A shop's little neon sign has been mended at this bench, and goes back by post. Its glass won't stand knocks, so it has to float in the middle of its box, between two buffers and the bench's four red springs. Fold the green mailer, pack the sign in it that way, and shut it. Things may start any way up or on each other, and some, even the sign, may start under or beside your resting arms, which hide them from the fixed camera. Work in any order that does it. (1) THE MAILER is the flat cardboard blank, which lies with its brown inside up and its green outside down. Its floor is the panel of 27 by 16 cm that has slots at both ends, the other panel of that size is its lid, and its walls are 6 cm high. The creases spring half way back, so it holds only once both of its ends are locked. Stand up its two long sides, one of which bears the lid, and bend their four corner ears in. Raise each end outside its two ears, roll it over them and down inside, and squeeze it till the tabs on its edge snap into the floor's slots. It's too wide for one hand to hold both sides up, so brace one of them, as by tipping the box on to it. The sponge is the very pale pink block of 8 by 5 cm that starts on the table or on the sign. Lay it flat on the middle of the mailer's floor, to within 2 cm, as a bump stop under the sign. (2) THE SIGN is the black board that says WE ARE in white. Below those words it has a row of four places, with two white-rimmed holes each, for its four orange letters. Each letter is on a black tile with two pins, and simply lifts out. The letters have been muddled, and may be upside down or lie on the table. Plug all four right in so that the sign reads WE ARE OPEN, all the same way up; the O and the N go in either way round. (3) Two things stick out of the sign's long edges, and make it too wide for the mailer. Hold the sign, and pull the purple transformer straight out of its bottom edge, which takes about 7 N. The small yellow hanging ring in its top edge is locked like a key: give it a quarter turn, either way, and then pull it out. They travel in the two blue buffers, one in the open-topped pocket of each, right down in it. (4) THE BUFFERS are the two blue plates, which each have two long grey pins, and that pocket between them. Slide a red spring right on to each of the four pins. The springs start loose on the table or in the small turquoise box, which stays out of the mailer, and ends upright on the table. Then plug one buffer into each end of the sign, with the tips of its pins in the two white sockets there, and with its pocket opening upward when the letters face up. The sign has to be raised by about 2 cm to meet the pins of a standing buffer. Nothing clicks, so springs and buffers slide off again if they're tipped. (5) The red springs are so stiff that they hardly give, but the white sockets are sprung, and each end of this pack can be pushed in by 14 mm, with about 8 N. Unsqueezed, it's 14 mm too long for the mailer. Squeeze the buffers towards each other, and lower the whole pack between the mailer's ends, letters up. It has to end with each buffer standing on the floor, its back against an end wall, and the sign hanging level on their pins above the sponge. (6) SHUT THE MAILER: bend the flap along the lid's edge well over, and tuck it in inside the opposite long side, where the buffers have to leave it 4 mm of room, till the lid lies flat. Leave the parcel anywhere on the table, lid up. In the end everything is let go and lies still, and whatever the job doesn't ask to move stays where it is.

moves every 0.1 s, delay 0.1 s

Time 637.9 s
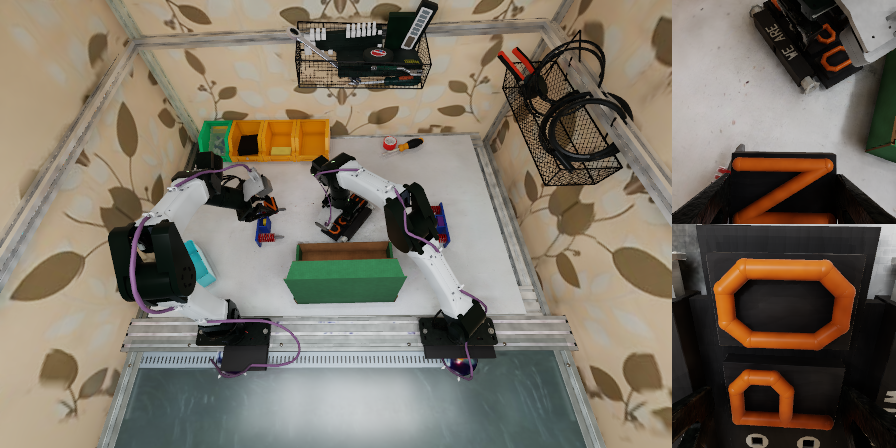C561 R502705371502600497419503559063 L449674365566571524535500406053

R498498502503501502500
R498498502503501502500
R498499502503501502500
R498499502503501502500
hold
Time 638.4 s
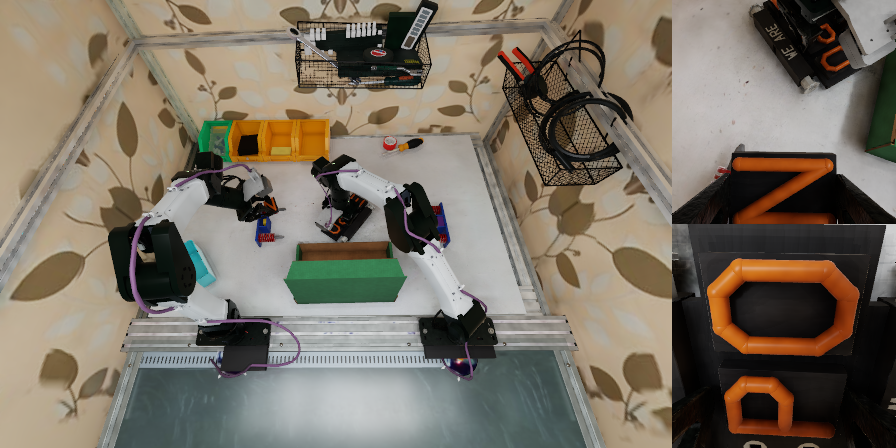C561 R502706371501600498419502559063 L449674365566571524535500406053

R499499501
hold
hold
R499499501
hold
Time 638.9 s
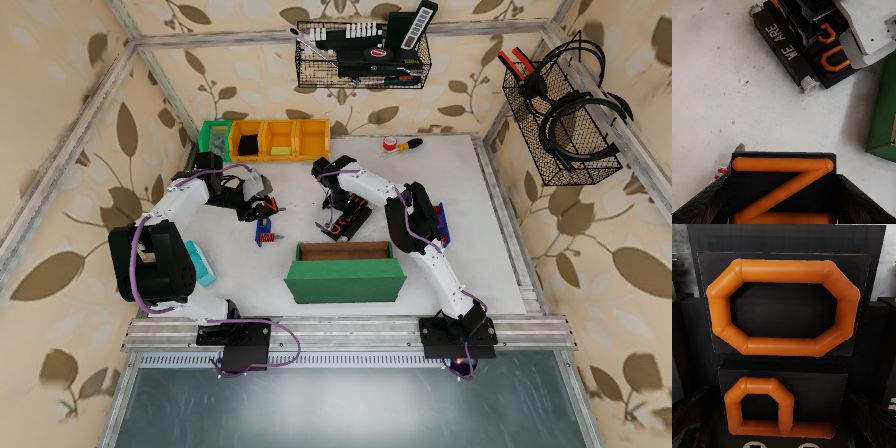C561 R502706371500600499419501559063 L449674365566571524535500406053

hold
hold
hold
hold
hold
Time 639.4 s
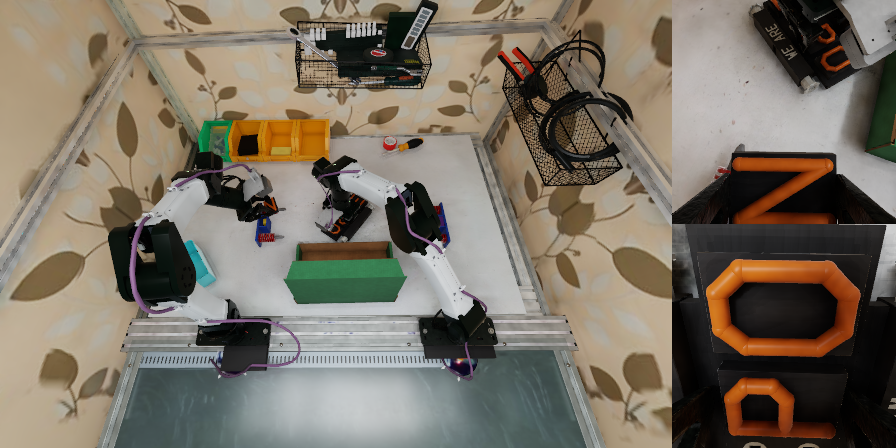C561 R502707371500600499419500559063 L449674365566571524535500406053

hold
R499499500500500500494
R500499500500500500494
R500498500500499500488
R500499500500499500488
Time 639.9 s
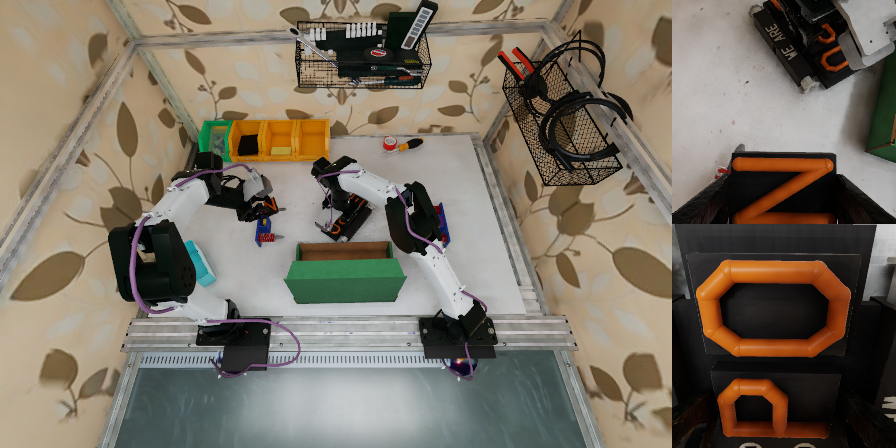C561 R501707371499600500420499560057 L449674365566571524535500406053

R500498500500499500488
R500498500500499500488
R500498500500499500494
R500499500500499500494
R500498500500499500494
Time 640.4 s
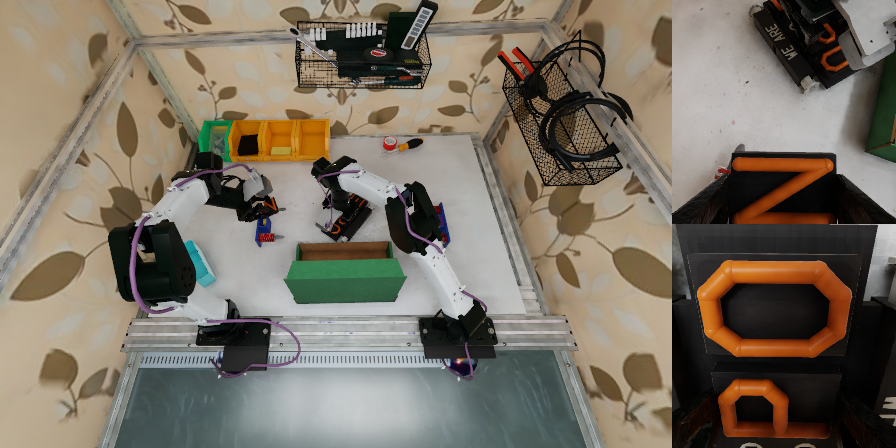C561 R501707371499600500420499560053 L449674365566571524535500406053

R500498500500499500504
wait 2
R501491500
R500483500
R500473500
R500463500
R501454499
R503451497
R505463495498516498500
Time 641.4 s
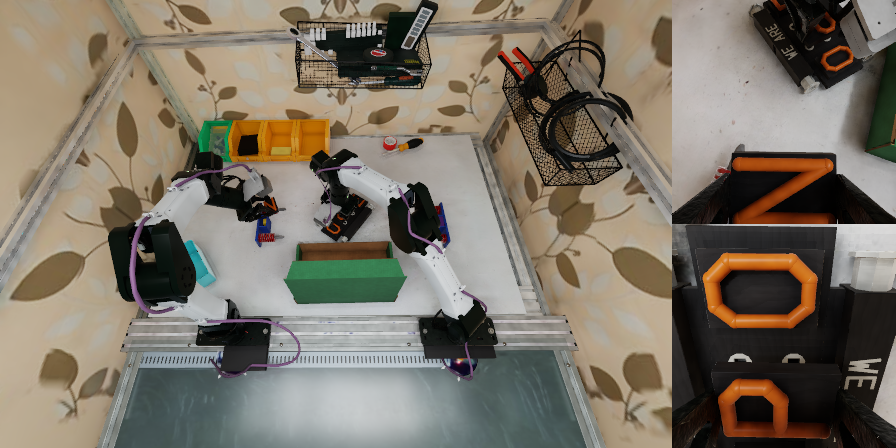C561 R500699373498600502420497560053 L449674365566571524535500406053

R507476493497532498500
R508491491495547498500
R508498491495555498500
R506499493496559498500
R506499494496561499500
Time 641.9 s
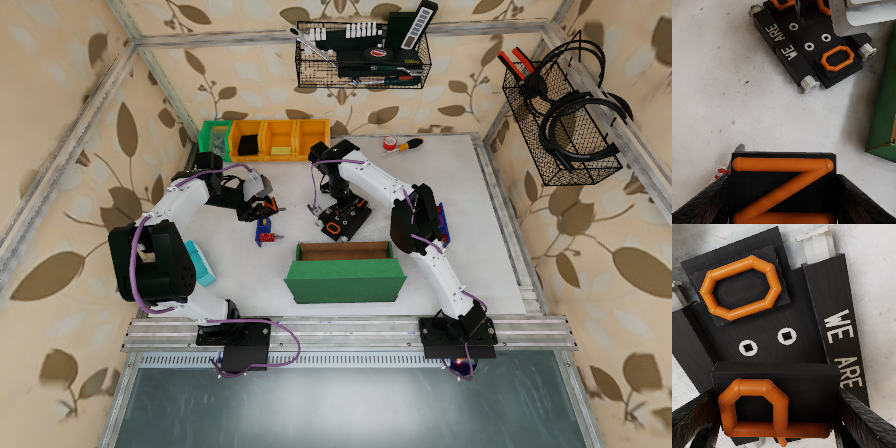C561 R500692373497600503449496586053 L449674365566571524535500406053

R506499494497561499500
R506499495497562499500
R505498496497562499500
R503494499499563500500
R503494499499563500500
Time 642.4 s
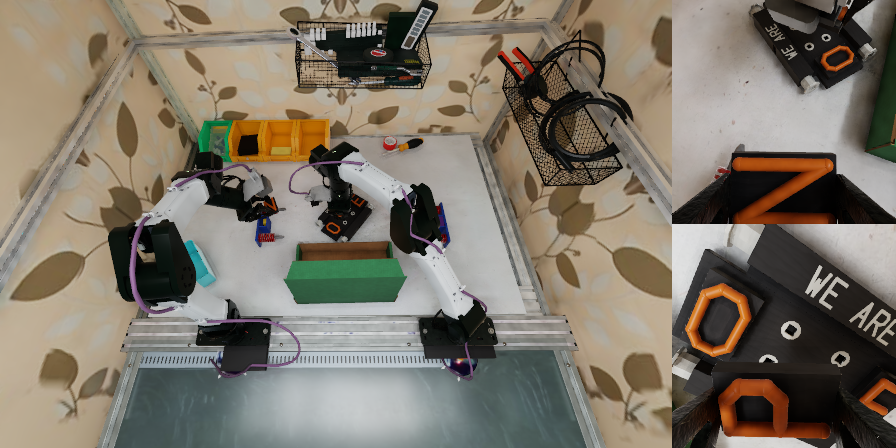C561 R501694371500600500516500599053 L449674365566571524535500406053

R503495498499563500500
R503495498500563500500
R504496498500563500500
R503494500500562500500
R501491501502562501500
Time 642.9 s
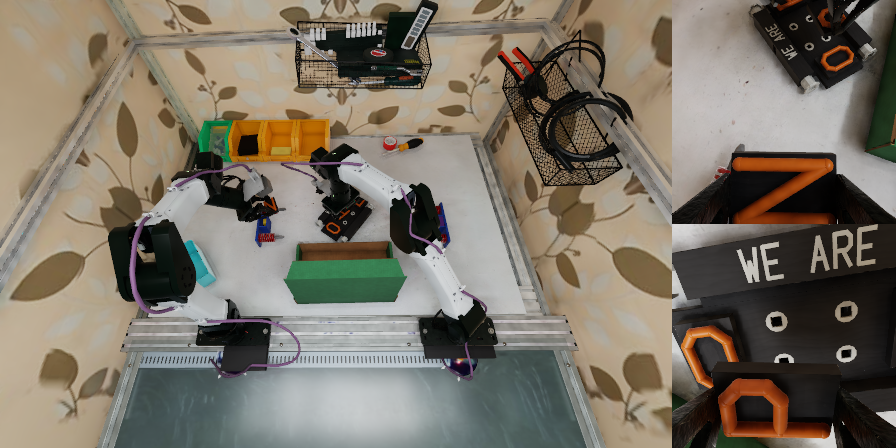C561 R502696370502600498577500564053 L449674365566571524535500406053

R501489503502562501500
R501490503503563501500
R501490502502563501500
R501490502502563501500
R500489502503563502500
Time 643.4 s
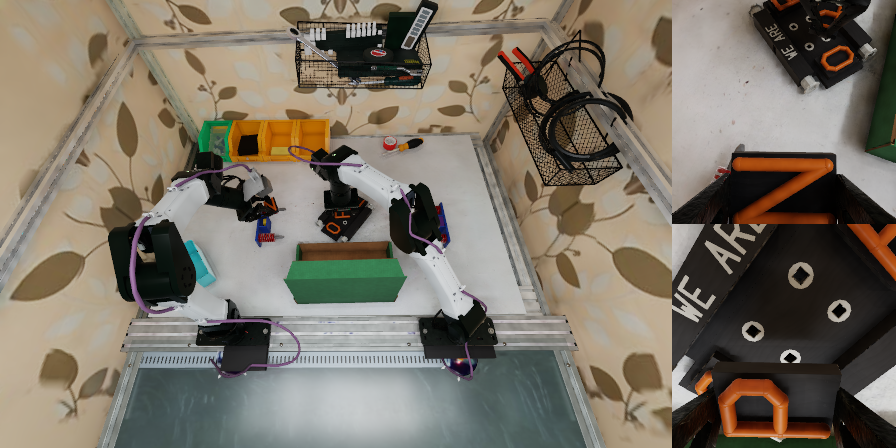C561 R501697370502600498600498499053 L449674365566571524535500406053

R501489502503563502500
R499501503502547501500
R497512506503530502500
R496513507503516502500
R498513505502508501500
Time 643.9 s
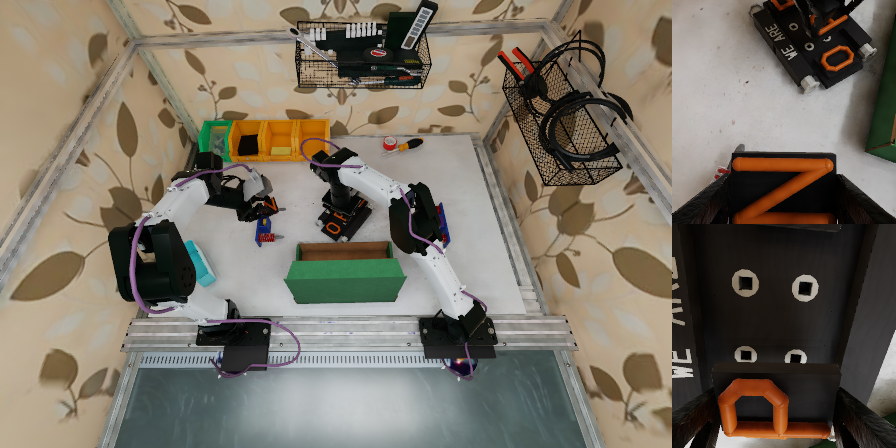C561 R501700370502600498584498445053 L449674365566571524535500406053

R497503506502504501500
R498500505502503501500
R500500503
R501500502
hold
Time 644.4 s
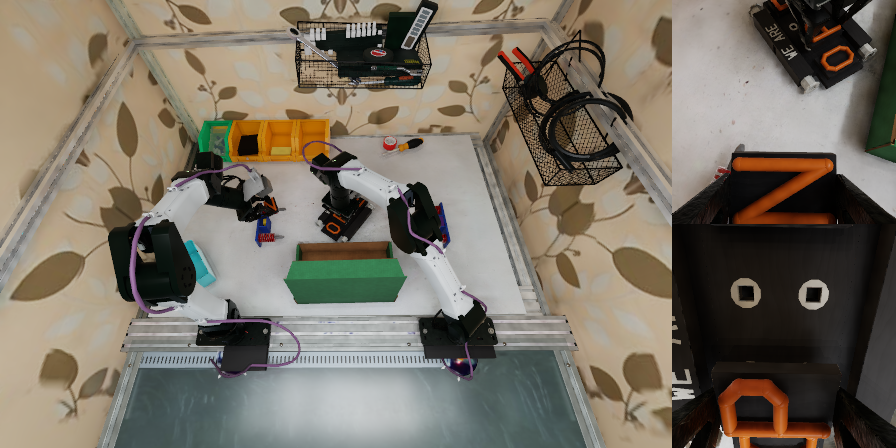C561 R500702371500600500581500441053 L449674365566571524535500406053

hold
R502500500
R502500500
R502500500
R502500500
R502499500
R502500500
R502499500
R502503500
R502506500499500500500
R502509500
R502511500
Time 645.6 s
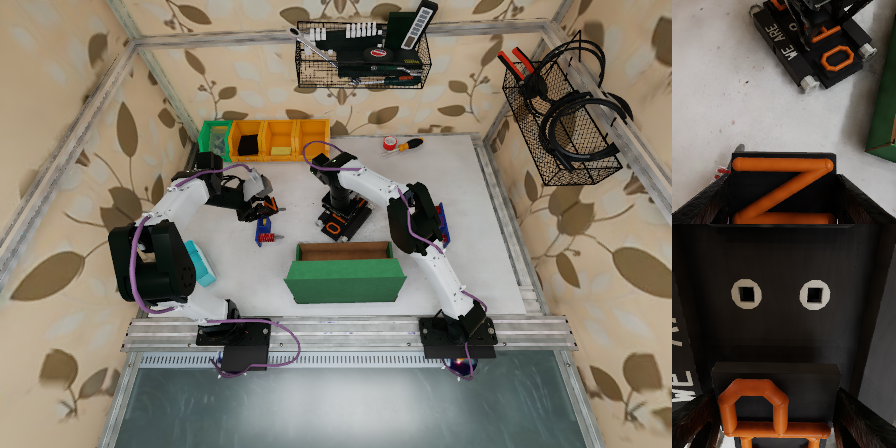C561 R500703371500600500580500440053 L449674365566571524535500406053

R501511501
R500511502
R500508503
R501506502
R501505502
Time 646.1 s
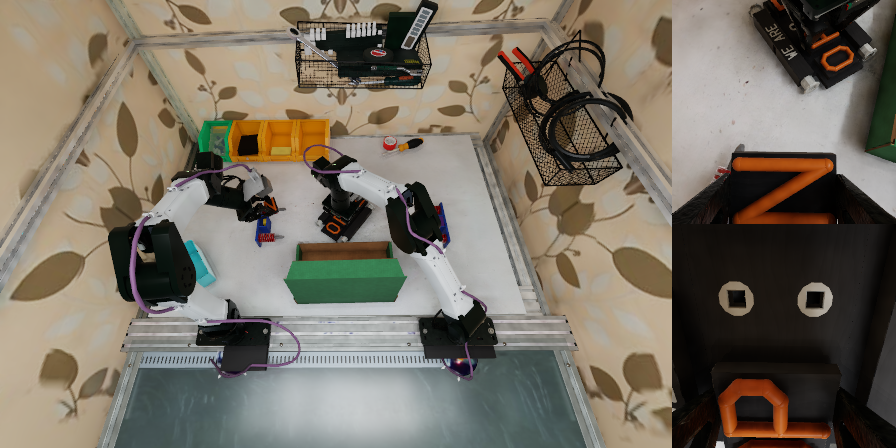C561 R500706371500600500580500440053 L449674365566571524535500406053

R502505501
R501504501
R501503501
R501504501
R502504501
R502503501
R502504501
R501504501
R501504501
R501503501
R501503501
R502503501499500500514
R502503501499500500509
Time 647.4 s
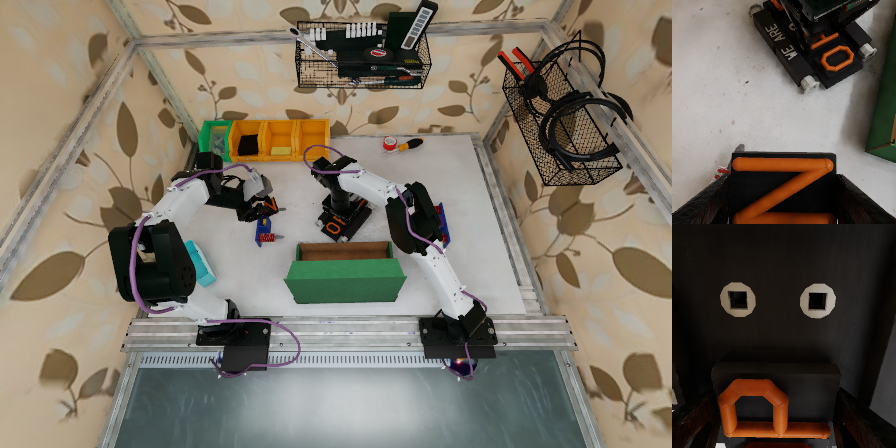C561 R500706371500600500580500440054 L449674365566571524535500406053

R502504501499500500506
R501504501
R501503501
R501503501
R501503501
R501494501
R502484500
R501475500
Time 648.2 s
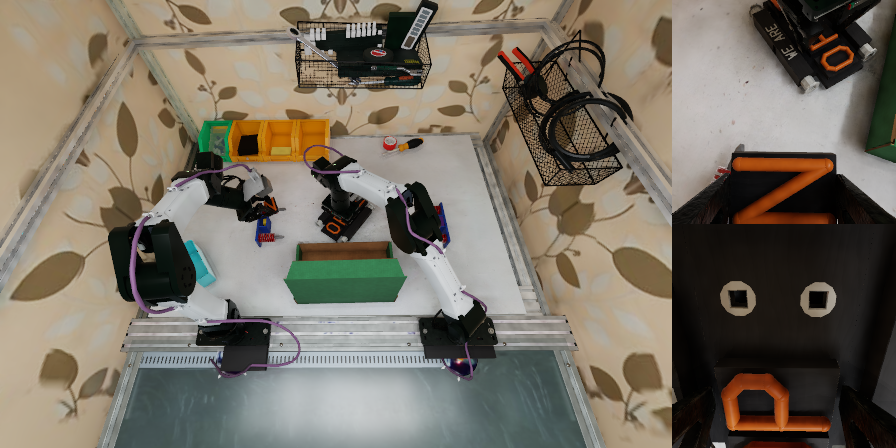C561 R500706371500600500580500440062 L449674365566571524535500406053

R501467500
R511468511503500497500
R522473521507501493500
R532478529510501490500
R532483528509501490500
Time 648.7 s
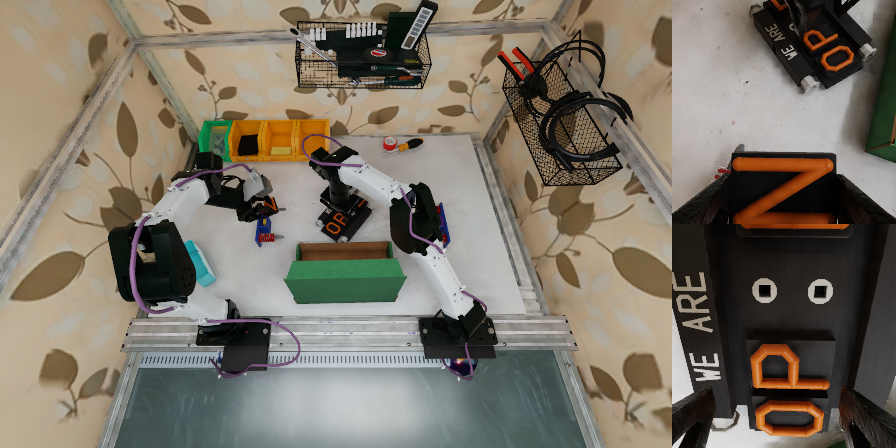C561 R500697373499600503580502440062 L449674365566571524535500406053

R535483533511501489500
R534482534512500489500
R532482533512499488500
R530484531511499488500
R524488524508499490500
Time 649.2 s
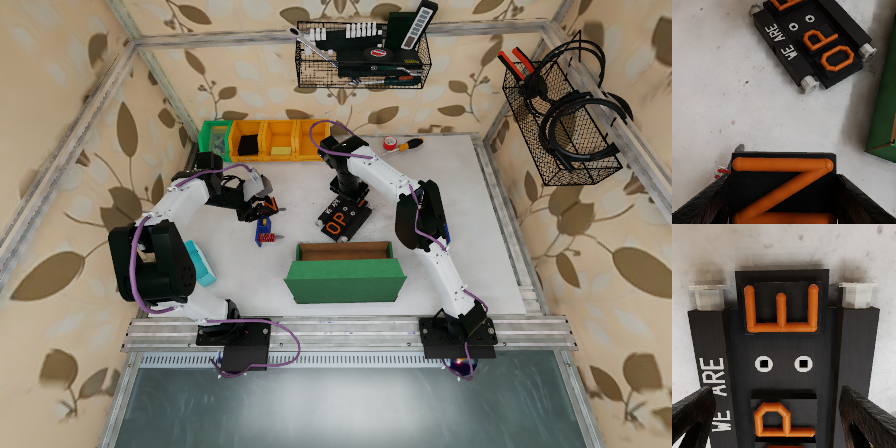C561 R509692383508599514578503438062 L449674365566571524535500406053

R517500516505499492500
R512513509502498493500
R510519507500498493500
R509521506500498494500
R507519508501499495500
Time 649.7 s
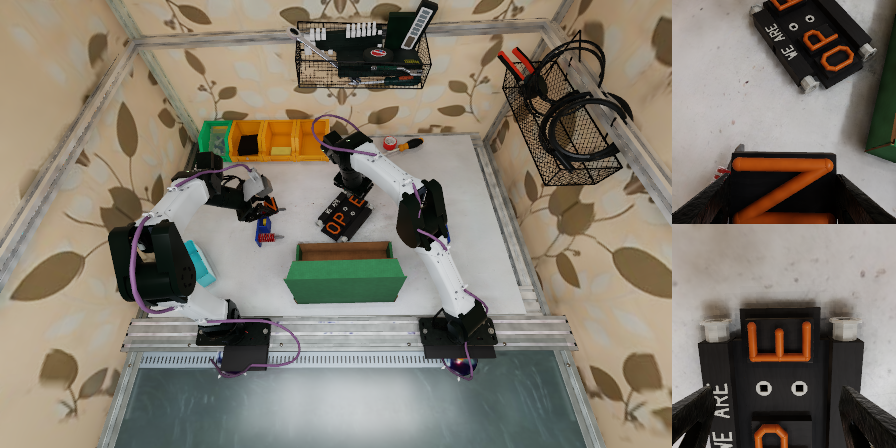C561 R513690387512598518578502438062 L449674365566571524535500406053

R507518508501499495500
R506517509502499496500
R506518509502499496500
R507517508501499496500
R507512508501499496500
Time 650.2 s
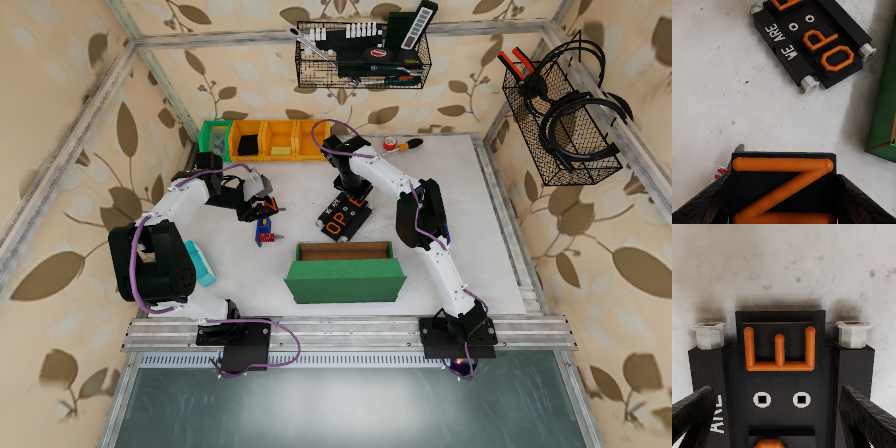C561 R513694387513598518579501438062 L449674365566571524535500406053

R507509508502499496500
R507508507501499496500
R507508507501499496500
R508508506501499495500
R508508506501499495500
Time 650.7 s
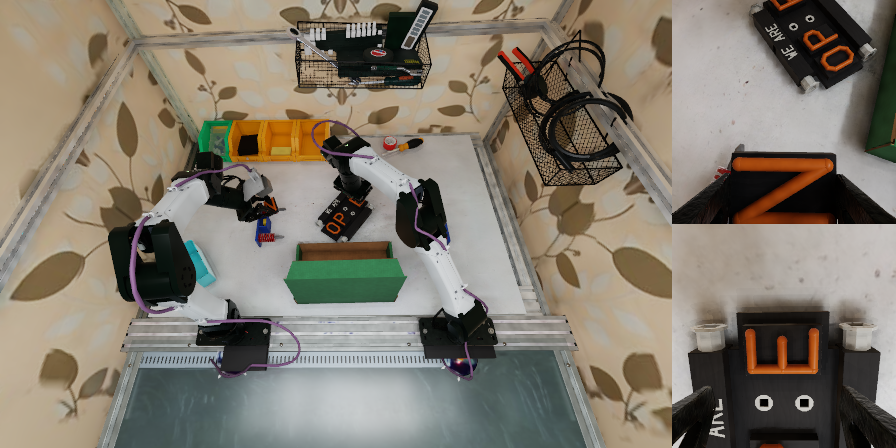C561 R512695387512597519579502438062 L449674365566571524535500406053

R508508506501499495500
R508508506501499495500
R508508506501499495500
R507507506501499496500
R505504505
R503500504
R501498503
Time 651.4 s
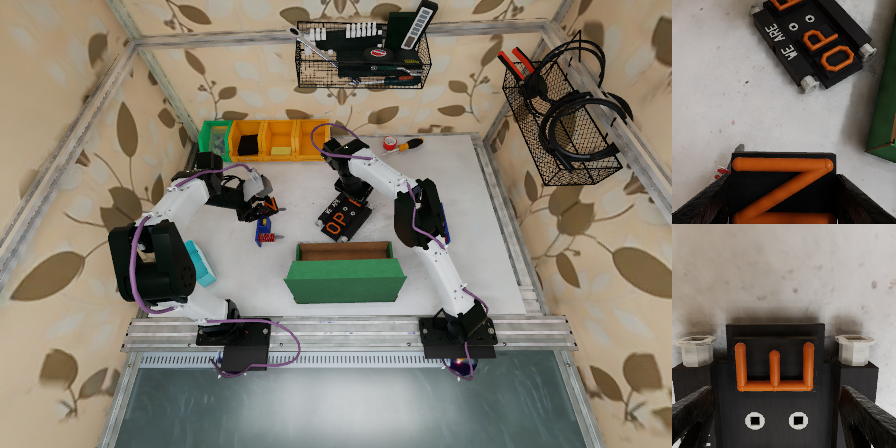C561 R514698388516597519579499439062 L449674365566571524535500406053

R501498502
R501498501
R501498501
R501498501
R501498501
R501498501
R501498501
R501498501
R501498501
R501498501
R501505502
R500511503499500501500
R500514503
R499516502
R499517500
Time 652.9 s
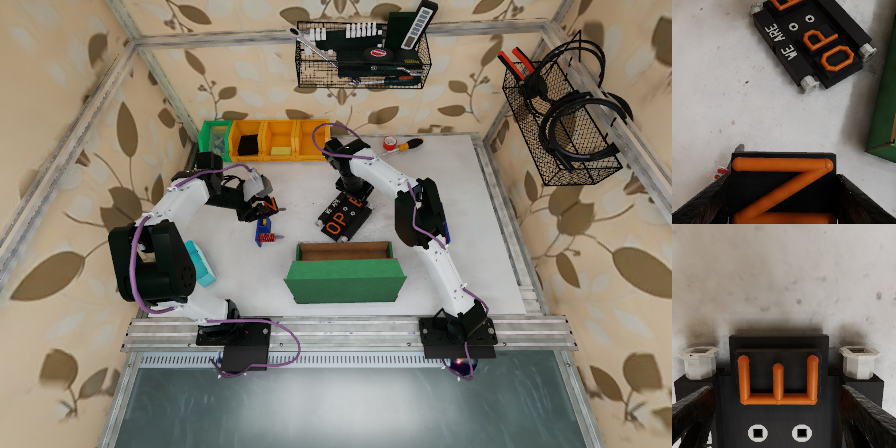C561 R515699390516597520579500439062 L449674365566571524535500406053

R498517498
R498517498
R497516499
R498516498
R498514498
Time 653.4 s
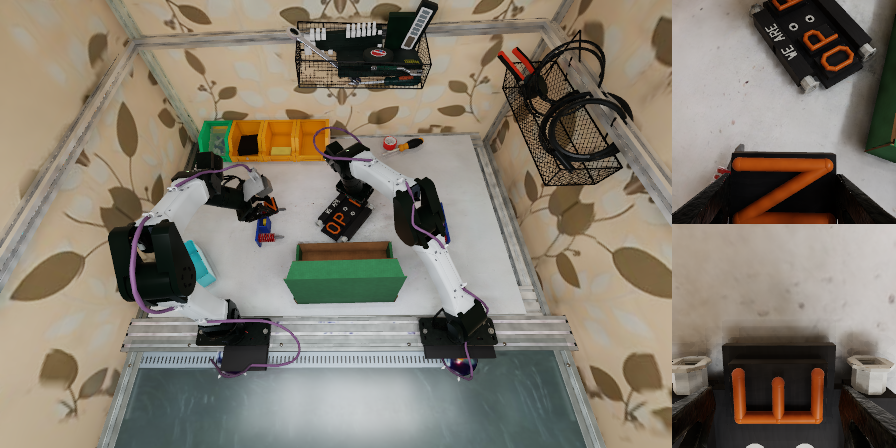C561 R515702390516597520579500439062 L449674365566571524535500406053

R498512497
R498508498
R498506498
R499506497
R499506497
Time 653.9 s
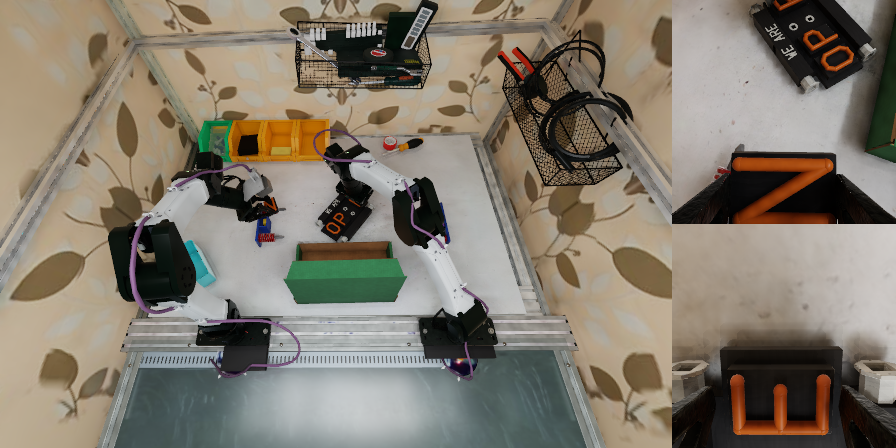C561 R515704391516597520579500439062 L449674365566571524535500406053

R499507497
R499507497
R499507497
R499507497
R499507497
R499507497
R499507497
R499506497
R499504497
R499502497
R498500498
R498500498
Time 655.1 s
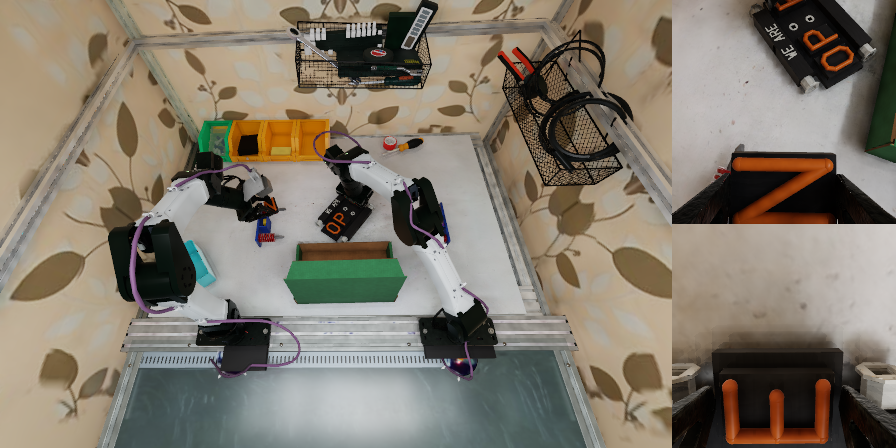C561 R515706390517597519579499439062 L449674365566571524535500406053

R498499498
R498499498
R498499498
R498499498
R498499499
R498499498
R498499498
R498499498499500501494
R498499498499500501494
R498499499499500501488
R498499499499500501488
R498499499500500501488
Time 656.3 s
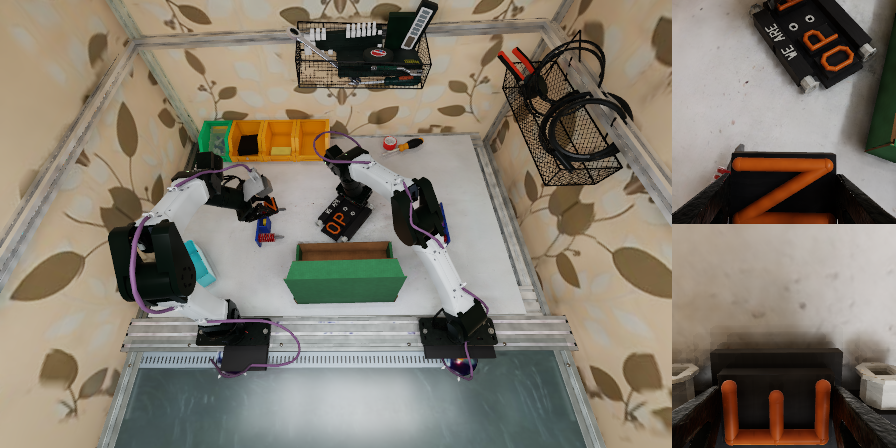C561 R515706390517597519579499439054 L449674365566571524535500406053

R497499499500500502488
R497499499500500502494
R498499498499500501494
R498499498499500501494
R498499498499500501504
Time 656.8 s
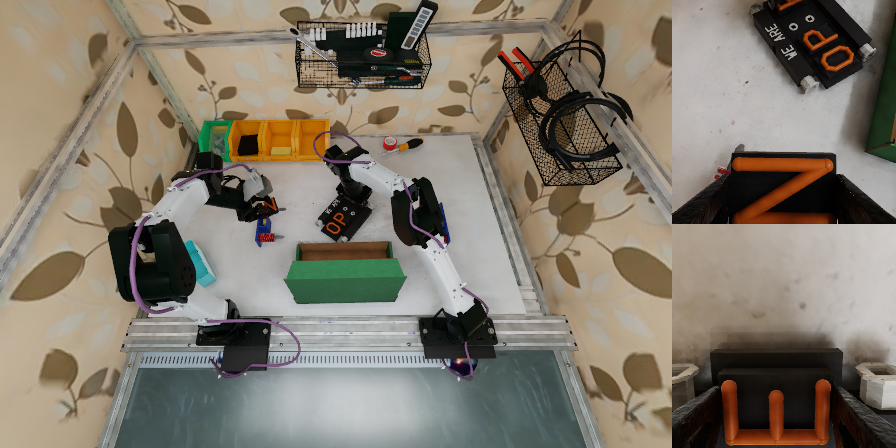C561 R515706390517597519579499439053 L449674365566571524535500406053

R498499498
R498499499
R498499499
R497499499
R497499500
R497499500
R497499500
R497499500
R497499500
R497499500
R497499500
R497491500
R497483500
R497473500
R498465499
R500458498
R502457495
R495471482
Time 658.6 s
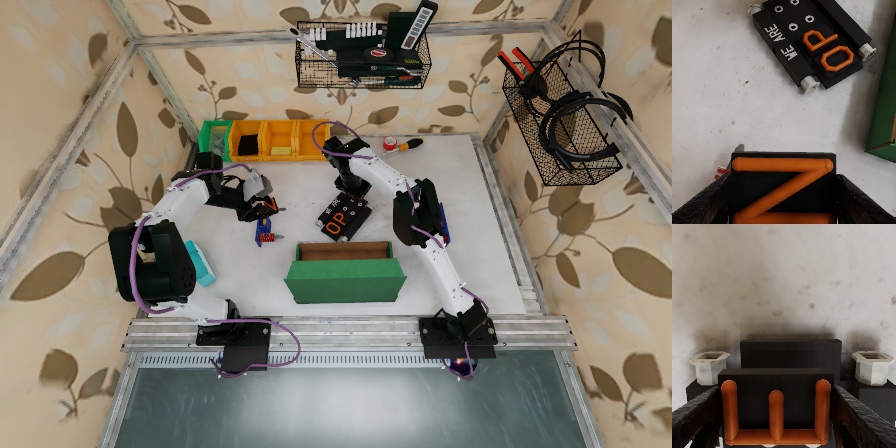C561 R513697392514597521579501439053 L449674365566571524535500406053

R489488470
R486503461497500498500
R482498462
R480481479505501504500
R483475497509502507500
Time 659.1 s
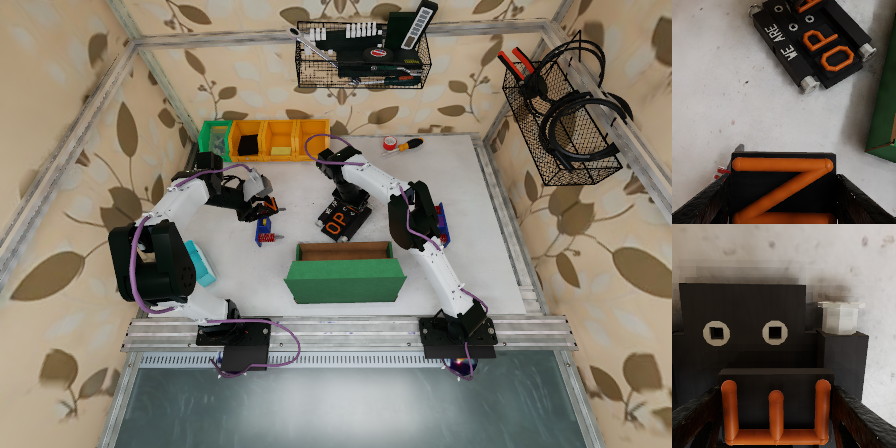C561 R512702380521597511580489441053 L449674365566571524535500406053

R490478505509503507500
R496486506506504505500
R497490505505503504500
R497490505505503504500
R497493505505503504500
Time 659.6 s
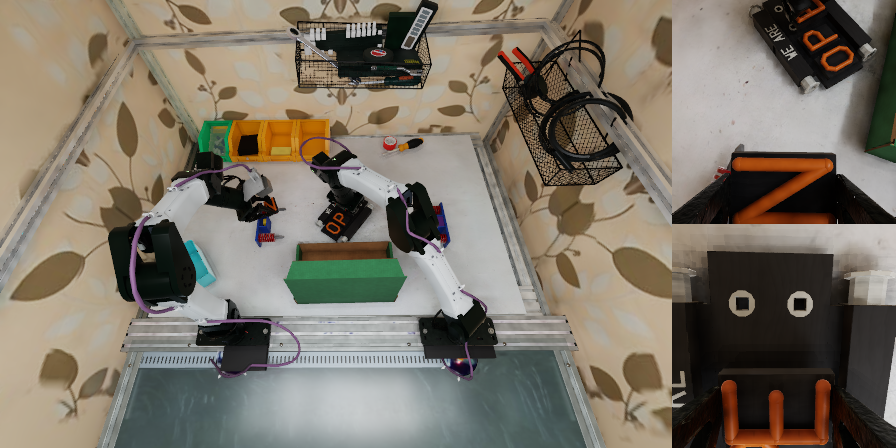C561 R508702380517597516581495441053 L449674365566571524535500406053

R499495503504503503500
R498494504504502503500
R498492504504502503500
R499492503503502502500
R499492503503502502500
R499491503503502502500
R499492503503502502500
R499492503503502502500
R499492503503502502500
R499492503503502502500
R499491503503502502500
R500492503503502502500
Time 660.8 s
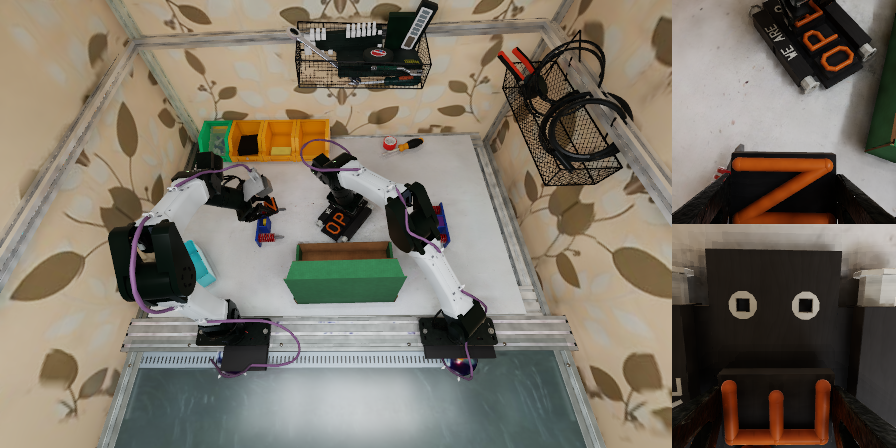C561 R508704380517597516580496441053 L449674365566571524535500406053

R500492502503502502500
R500492502503502502500
R500492502502502502500
R500492502
R500492502
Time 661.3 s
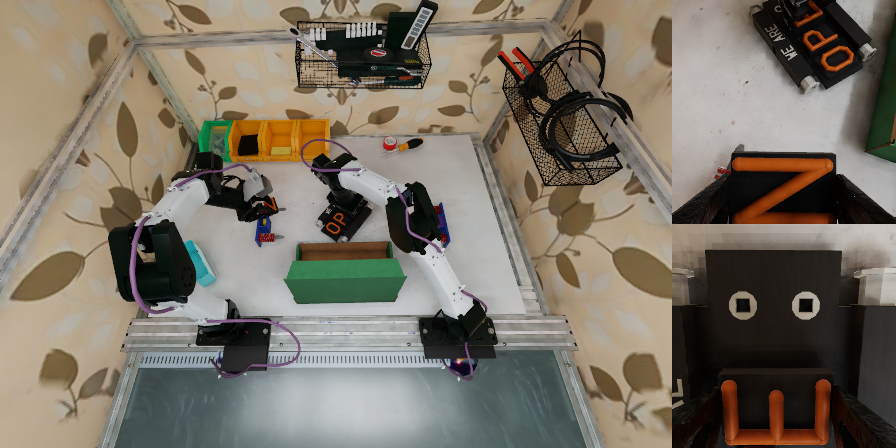C561 R508704380517597517580497440053 L449674365566571524535500406053

R500495503503501501500
R500498503503501501500
R500501502
R500504502
R500507502
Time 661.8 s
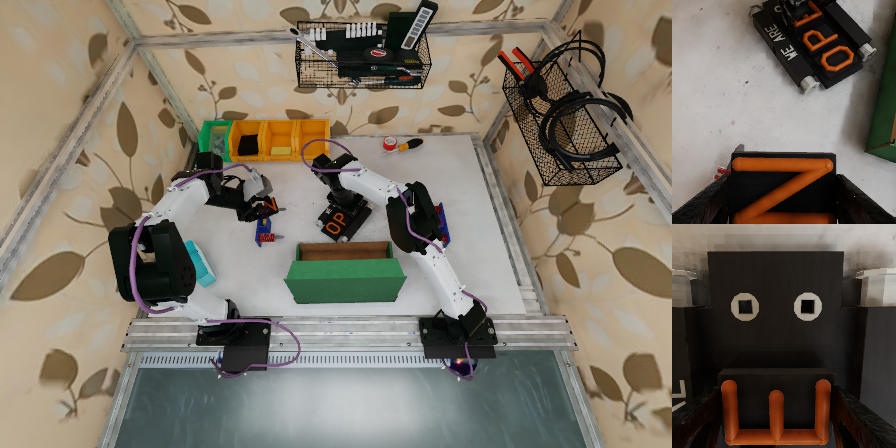C561 R507704381516597518580498439053 L449674365566571524535500406053

R500509502
R500510502
R500509502
R500509502
R500509502
